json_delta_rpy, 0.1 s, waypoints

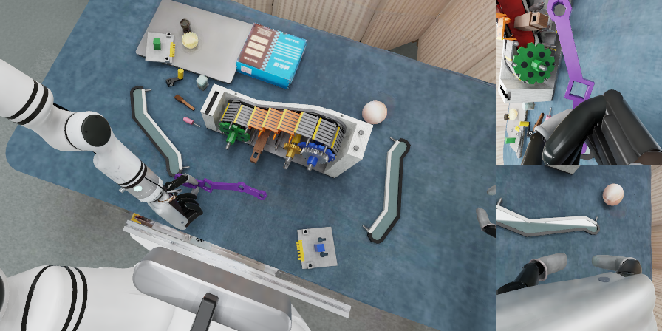R 349 -408 218, 43 40 -81, 88 -1 47, 29, tips 3 97 123, -8 124 146, -14 81 85, -30 80 74, -46 82 66. L 215 153 69, 76 -15 -63, -65 -19 -74, 8, tips 6 100 114, 27 110 140, 22 86 74, 40 82 70, 57 84 62. Camera 138 -5 751, 24 8 -97, 33 -94 1

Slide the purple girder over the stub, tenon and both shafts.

{"right": {"position": {"x": 0.2, "y": 0.2, "z": 0.3}, "rotation": {"roll": 0.0, "pitch": 0.1, "yaw": 0.0}, "grip": 0.34, "thumb": {"thumb_x": 0.1, "thumb_y": 0.9, "thumb_z": -1.6}, "index": {"index_x": 0.0, "index_y": -1.3, "index_z": -0.3}, "little": {"little_x": -0.1, "little_y": -0.1, "little_z": 0.2}}, "left": {"position": {"x": 11.0, "y": -9.2, "z": 2.6}, "rotation": {"roll": -1.3, "pitch": -6.6, "yaw": 0.8}, "grip": 0.00, "thumb": {"thumb_x": 0.1, "thumb_y": -0.1, "thumb_z": 0.2}, "index": {"index_x": 0.0, "index_y": 0.1, "index_z": 0.0}, "little": {"little_x": 0.0, "little_y": 0.0, "little_z": 0.1}}}
